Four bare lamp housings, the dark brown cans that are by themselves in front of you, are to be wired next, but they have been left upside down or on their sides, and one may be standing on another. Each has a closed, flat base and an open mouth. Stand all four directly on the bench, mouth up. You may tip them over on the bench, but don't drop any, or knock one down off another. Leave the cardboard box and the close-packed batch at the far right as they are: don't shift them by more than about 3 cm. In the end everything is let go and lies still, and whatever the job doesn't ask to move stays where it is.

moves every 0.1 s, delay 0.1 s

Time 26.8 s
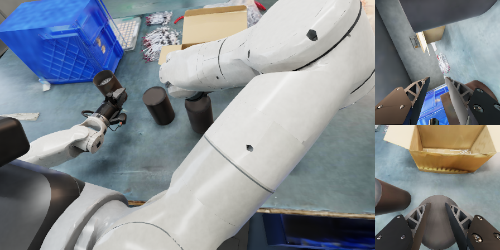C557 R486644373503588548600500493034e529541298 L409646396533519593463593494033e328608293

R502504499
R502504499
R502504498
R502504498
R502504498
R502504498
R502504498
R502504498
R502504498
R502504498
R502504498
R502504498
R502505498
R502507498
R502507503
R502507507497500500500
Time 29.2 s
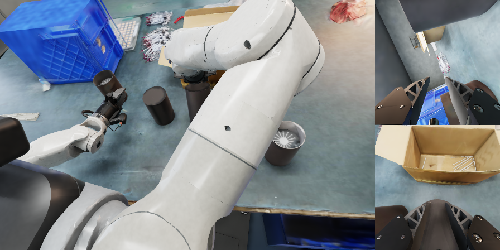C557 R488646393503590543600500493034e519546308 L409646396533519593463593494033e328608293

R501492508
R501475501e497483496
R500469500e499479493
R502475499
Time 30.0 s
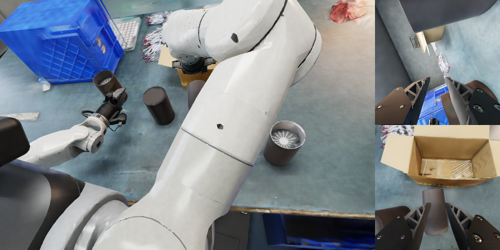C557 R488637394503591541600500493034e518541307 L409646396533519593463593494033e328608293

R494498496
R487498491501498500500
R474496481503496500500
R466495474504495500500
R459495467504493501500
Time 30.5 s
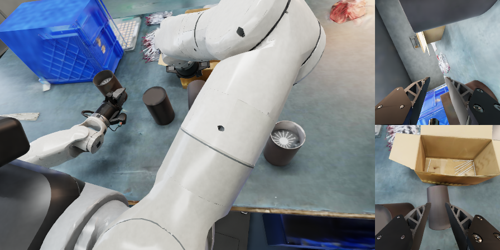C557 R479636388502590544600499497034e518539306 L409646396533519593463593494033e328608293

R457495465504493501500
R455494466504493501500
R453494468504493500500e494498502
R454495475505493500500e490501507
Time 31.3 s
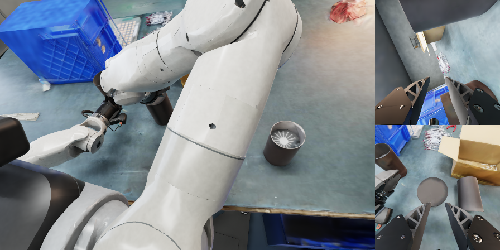C557 R446633369493584554599499513034e511535308 L409646396533519593463593494033e328608293

R496499500
hold
hold
R499503509
R498506516
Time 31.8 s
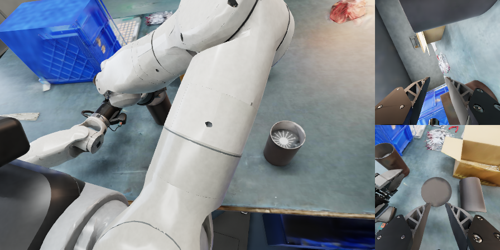C557 R445633370493584554599500514034e509537310 L409646396533519593463593494033e328608293

R497512526
R496516534
R497518534
R498518530
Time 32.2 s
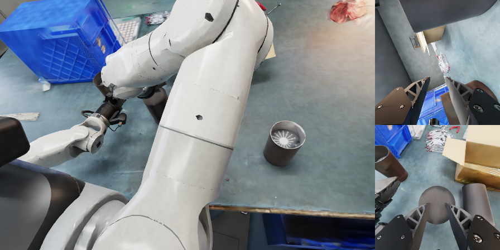C557 R443638382493584554599500514034e504541314 L409646396533519593463593494033e328608293

R499517520
R500515512
R500512506
R501509503
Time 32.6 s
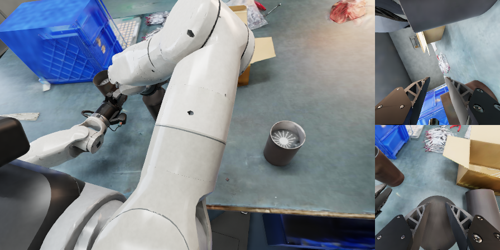C557 R442644389493583555599500513034e500546317 L409646396533519593463593494033e328608293

R500507507498500500500e488498503
R500507512496500499500e483498504
R500507516495500498500
R499507519494500498500
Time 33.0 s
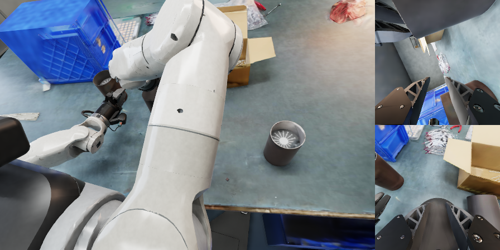C557 R441643395493585553599500514034e495547318 L409646396533519593463593494033e328608293

R499509521494500499500
R499510521494500499500
R499511521494500499500
R498512521494501499500
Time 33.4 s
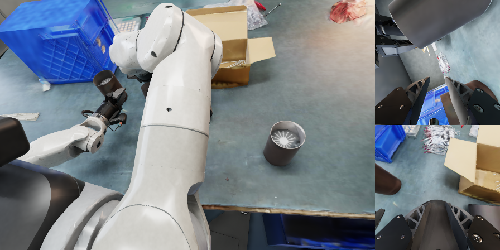C557 R440645405493589546599500514034e487552321 L409646396533519593463593494033e328608293

R499509518495501499500e474518504
R499506516496500499500e475517502
R501488509
R502473503
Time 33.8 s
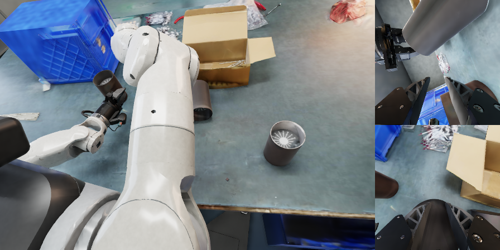C557 R439646410495591540599500514034e480556322 L409646396533519593463593494033e328608293

R501470500
R500477498
R500488498
R500495500
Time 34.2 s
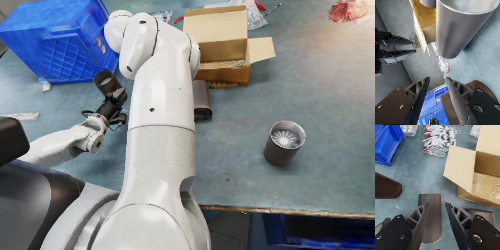C557 R440636410495591541599499514034e481552321 L409646396533519593463593494033e328608293

hold
hold
hold
hold
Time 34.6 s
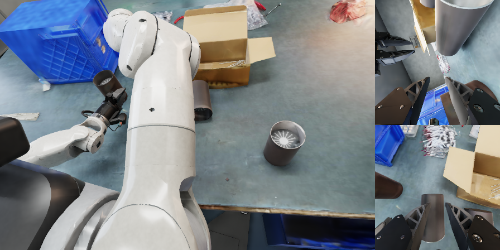C557 R440637410495591541599499514034e481551321 L409646396533519593463593494033e328608293

hold
hold
R505500496500501502500 L503502497
R509500492501502503500 L505503494500500498500
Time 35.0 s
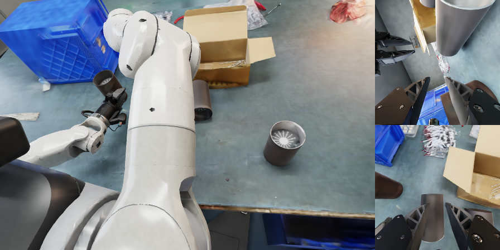C557 R440637409494591541599501513034e485550320 L409646396533518593463593494033e328609293

R520500482502502506500 L511506487501500495500
R527501472502502509500 L514508483501500494500
R537500464503503510500 L516511480500500494500
R540500458503504511500 L515509479501500493500
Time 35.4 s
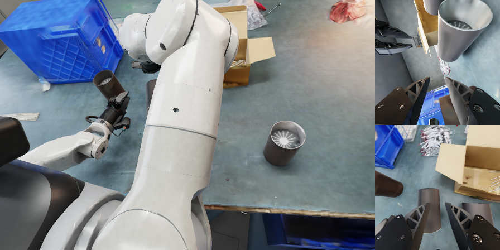C557 R451636400485588546599513509034e502544314 L414648390534514593471596496033e331613290

R543500453503504511500e569493463 L516510477501500493500
R543500452503503512500e568500456 L515511478500500493500
R540500450503503513500 L516510479500500493500e514517480
R542499450503504512500 L516510479500500493500e516518478
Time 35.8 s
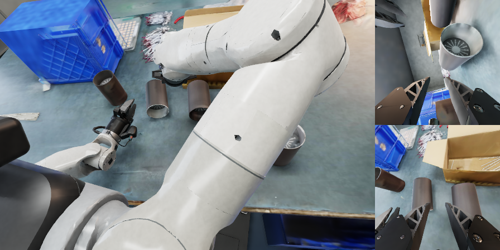C557 R469635381473581552595529505034e529542296 L421652381536509593481598497033e335619284

R540498449503505512500 L517510481501500493500
R539497451503505513500 L518510483501499493500
R534498454503504513500 L521511485501500492500
R532498458503505512500 L522511488501500492500
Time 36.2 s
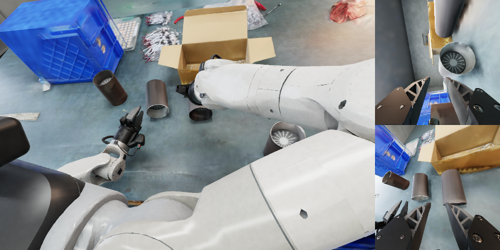C557 R485634362462572558589546501034e546550268 L429655374536503593493600500033e342625278

R526498464503504511500 L517511493500500494500
R522498470503504510500 L515509495500500496500
R520498473503504511500 L508505498
R519498474504505512500 L505502499
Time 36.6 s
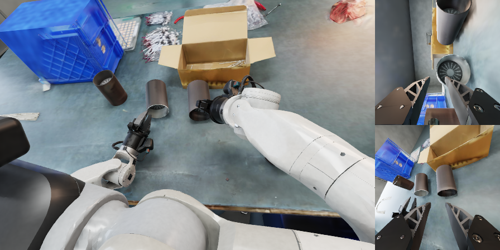C557 R496633347455563563581559499034e549570238 L434658371536501593499600500033e348629275

R520502475506507516500 L502500500e504502495
R520506475507508520500 L502499500e504502495
R516516485505509521500e477521469
R509522496505509521500
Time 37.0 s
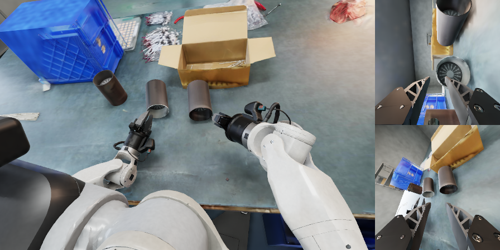C557 R502634339447543574562578499034e539590218 L435658372536500593499600500033e350630274

R497527507504507517500
R491528517503505513500
R483525527503503511500
R481526533502503510500
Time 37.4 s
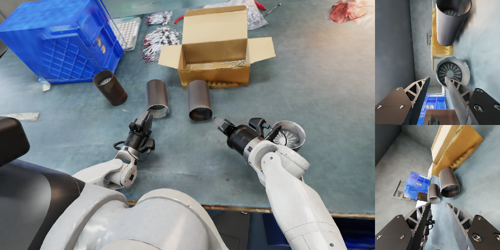C557 R500645345447527580544590500034e536600222 L435658372536500593499600500033e350630274

R478525538503503510500
R478525541503503509500
R482519532502502506500
R488512523502501504500
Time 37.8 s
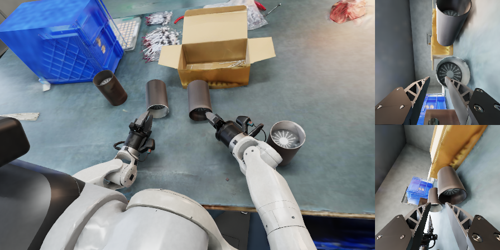C557 R491654360447517583533595501034e530614232 L435658372536500593499600500033e350630274

R495506511
R498504503
R500502500
R499502499
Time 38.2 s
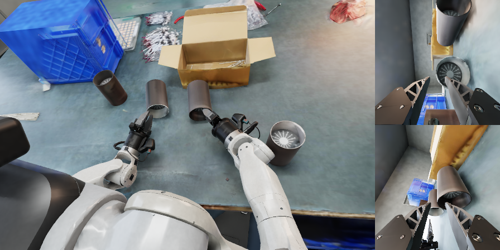C557 R490655363447515584531595502034e527619236 L435658372536500593499600500033e350630274

R499502499
R499502499
R499502499
R499502499
R499502499
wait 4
R496502505 L501500507500501499500
R491504510500502500500 L503500514
R486505519 L505499525
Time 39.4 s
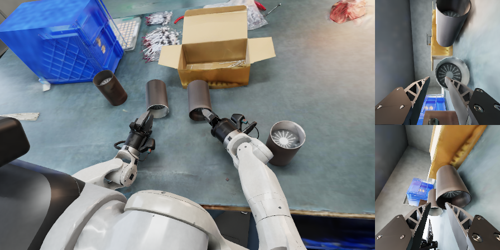C557 R488657365448515584531595502034e526620238 L436659374537500593500600500033e351631276

R482505525 L509499530500501500500
R484503526 L509499531
R486502523 L509499528
R492502515 L506500519
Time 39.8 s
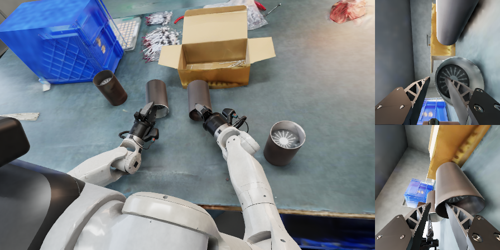C557 R482659374449515584531595502034e521625245 L440659386538500593500600500033e355632282

R495501509 L503499512
R499501504500500500466 L501500506500500500466
R499500502500500500466 L501499503500500500466
R500500501500500500480 L500500501500500500481
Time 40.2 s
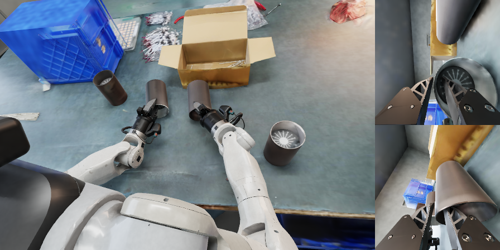C557 R480659377448515584531595502005e520626248 L441658389538500592500600500006e357633285

R501501500499500500495 L500501501500500500495
R501501500499501500495 L500501501500500500495
R501501500500500499495 L499501501500500500495
L499501500
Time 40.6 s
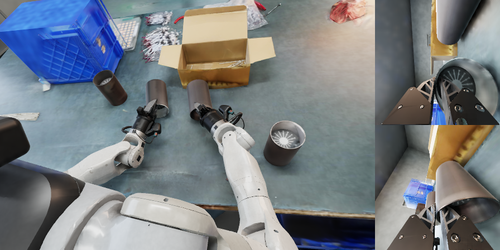C557 R480659377449515584531595502005e520626248 L441658389538500592500600500006e358633285

hold
hold
hold
R504493501497503502495 L497494500497500500495
R507485502494505504495 L494487499494500499495
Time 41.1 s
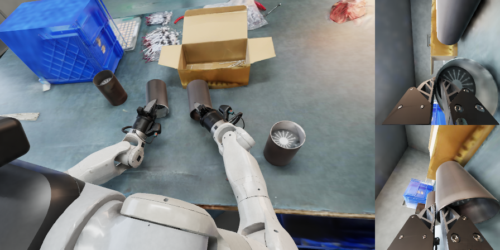C557 R480659377450516585530595499005e520626247 L441658389538502592500600498006e355631285

R516473504489509508495 L486473497488500498495
R522463507486512511495 L481463496483500497495
R528459510483515513495 L476458496480500496496
R531459512481518515495 L475459495477500496496
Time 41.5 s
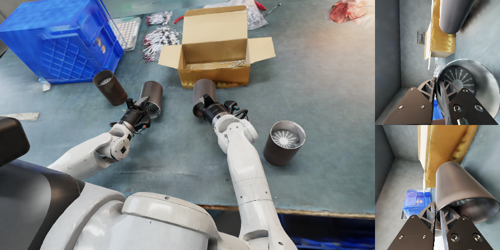C557 R490650379462532587513595471005e520626246 L432650387538527589502596470005e343624286

R534462515481519516495 L471462498476500496496
R535465516481519517495 L471465499475501495496
R538470516481519517495 L469471501476500496496
R539472517481519516495 L469476502476500497496e488481515
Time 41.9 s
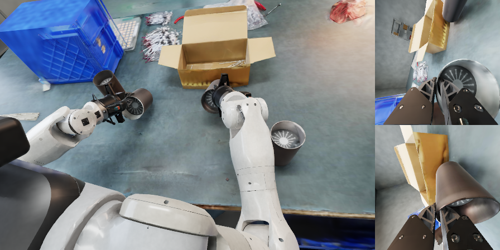C557 R504641383476553581478578442005e520625255 L419640385540559570506575434004e332614292

R543480517480519516495 L468485502475500497496e492484516
R543483517480519517495 L466489504475499497497
R544491515480519517495 L465499504474498497497
R543496514480519516495 L465504505474498497497
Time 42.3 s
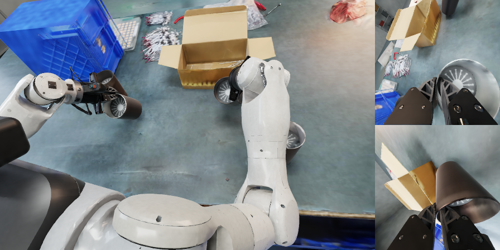C557 R522638388481573566444547432005e523619272 L406638384543580541508541409004e329606299

R541505511479518516495 L466512503474499497497
R540508511481517515495 L467517503475499497497
R535511508483515513495e511463531 L474516501480499498497
R528511506486512511495e509462528 L482511502487499499497e499485513
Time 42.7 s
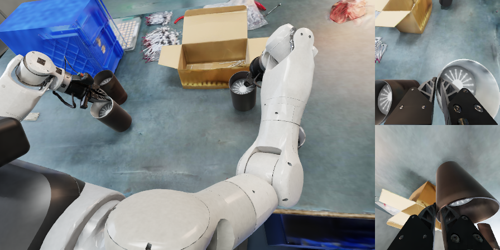C557 R538644390477585547421512440005e526608287 L393645383546588510510506401004e329601306

R523508504490508506495 L493505501493499499497e495484508
R514503503494506505495 L495501503
R503499503498502503495 L499498502
R500497503 L500498501
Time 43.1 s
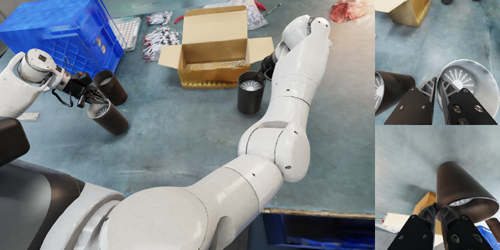C557 R545647391475589539415500447005e528599294 L391647383546588504510499401004e329598309

R498496503 L500497501
R497496502 L500497501
R497497502 L501497501
R497497502 L501497501
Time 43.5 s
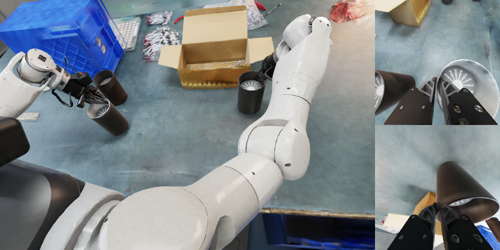C557 R545647391475589539416500447005e528598294 L391647383546589504511499401004e329598309

R498497502 L501498501
R498497502 L501498501
R498497502 L501497501
R498497502 L501497501
R498497502 L501498501
R498497502 L501498501
R498498502 L501497501
R499498501 L501497501
L501498501
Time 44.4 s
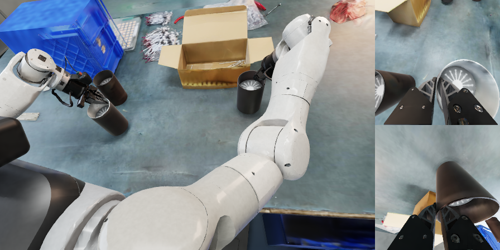C557 R545647391475588539416500446005e528598295 L391647383546589504511499401004e329598309

L501498501
L501498501
L501498501
R501503500 L501502501500500501497
R501507500500501501495 L501507501500501502497
R500511500 L501512501499500503497
R499512499 L501514501499500504497e500493506
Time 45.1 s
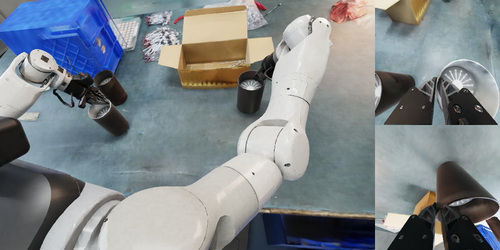C557 R545648391475588540415500447005e528599294 L391650383544590503510499401004e329597310

R499508499 L501509500e498490505
R500504499e505496497 L499504500
R500502500500500501529e506495497 L498503501500500501531
R504503498499500499529 L498503501500500501531
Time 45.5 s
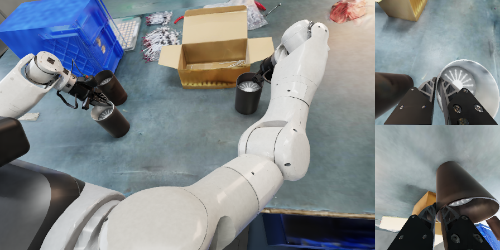C557 R544649392473587541415499447013e528598294 L392652384542591503510499400012e329596311

R503504498499500499521 L499502500500500500522
R502505498 Le497494501
R502504498 Le498494501
R501504498
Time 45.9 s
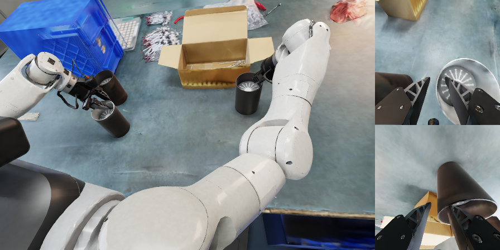C557 R545649392473587541415499447033e529598294 L392652383543590503510499401034e329595311

R501504498
R501504498
R501504498
R501504498
R501504498
R501504498
R501502499
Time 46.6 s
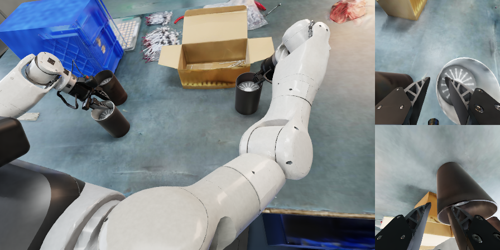C557 R545650392474588540415499447033e529598294 L391652384542591503510499400034e328594311

hold
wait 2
R502495497 L497495500
R504490495 L495489500
R506477492501500500527 L492475499500500500523
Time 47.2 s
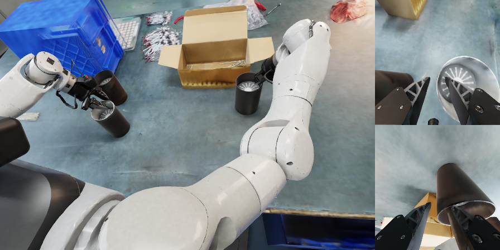C557 R545648390474588540415499447033e530597293 L390651384542591503510499400034e328593311

R507467489501500500527 L490464499500500500523
R507454491501500500536 L491453501500500499538
R505447495500500500524 L495448500500500499527e493474503
R502455500501499499512 L498456501501499500514e495476504
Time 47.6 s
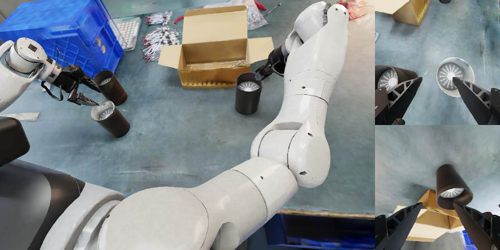C557 R548631386473588540415498447080e534593290 L386633383542591503510498401080e326587311

R500467501 L500468500
R499485501 L503485499
R500494501 L503496500
L502501499e499493500
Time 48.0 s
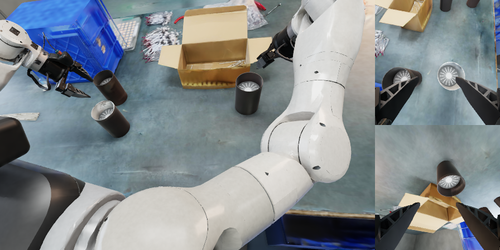C557 R548623387474588540416499446081e537587290 L386625383542591504511499401081e324582312

L502500499e498493500
hold
hold
hold
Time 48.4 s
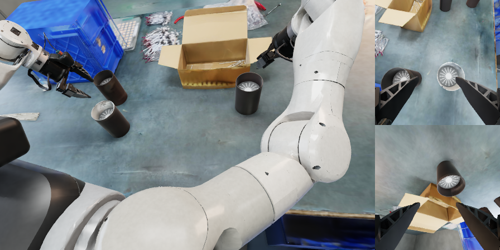C557 R548623387474588540416499447081e537587290 L387625383542591503511499401081e324580312

hold
hold
hold
hold
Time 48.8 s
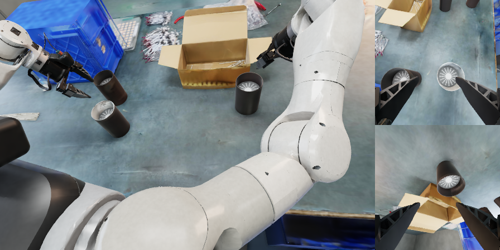C557 R548623387474588540416499446081e537587290 L387625383542591503510499401081e324580312

hold
hold
hold
hold
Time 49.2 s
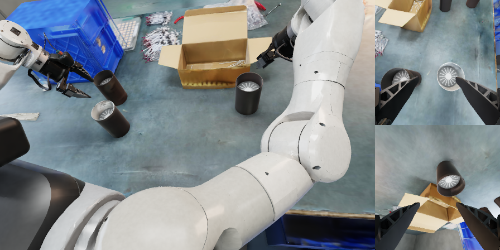C557 R548623387474588540416499446081e537587290 L387625383542591503510499401081e324580312

hold
hold
hold
hold
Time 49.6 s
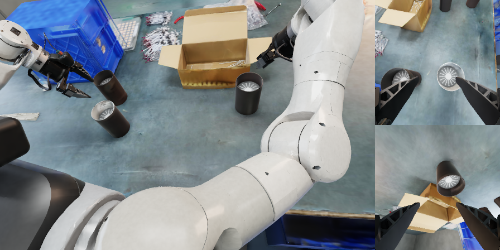C557 R548623387474588540416499446081e537587290 L387625383542591503510499401081e324580312

done
